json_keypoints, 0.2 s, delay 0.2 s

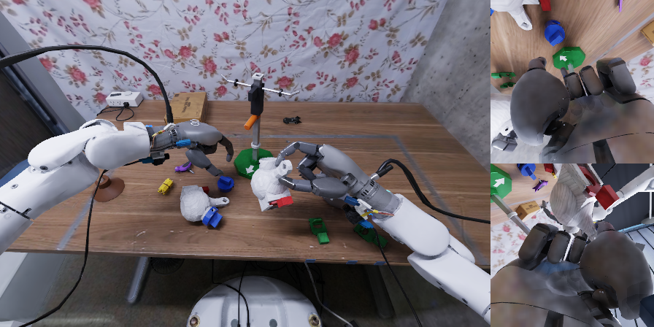R 384 -40 225, -14 98 -14, -93 -18 -32, 21, tips -38 -146 234, -38 -176 234, -13 -138 139, 5 -143 129, 24 -148 124. L 511 93 107, -2 -29 -96, 93 -35 9, 38, tips -59 144 226, -57 191 226, -25 148 130, -6 152 122, 12 163 111. Camera 111 24 538, 69 1 -73, 0 -100 -1
{"right": {"points": [400.5, -157.6, 241.5, 402.9, -36.3, 231.4, 365.1, -43.5, 218.3], "thumb": [-38.0, -145.8, 233.9], "index": [-38.2, -176.1, 234.2], "middle": [-12.8, -138.3, 139.2], "ring": [5.0, -143.4, 129.3], "little": [24.2, -148.4, 123.5]}, "left": {"points": [512.7, 127.8, 222.1, 538.0, 82.8, 109.9, 483.7, 103.3, 104.6], "thumb": [-58.7, 143.6, 226.1], "index": [-57.3, 190.8, 226.0], "middle": [-24.9, 147.8, 130.0], "ring": [-5.8, 152.2, 122.3], "little": [12.5, 162.8, 111.0]}}

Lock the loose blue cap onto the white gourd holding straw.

{"right": {"points": [400.5, -157.7, 241.6, 393.6, -38.2, 228.1, 374.9, -41.7, 221.7], "index": [-38.1, -175.6, 234.0]}, "left": {"points": [512.7, 122.8, 182.0, 546.1, 88.6, 67.8, 491.4, 113.7, 60.4], "thumb": [-58.3, 144.5, 225.9], "index": [-57.0, 190.1, 225.9]}}
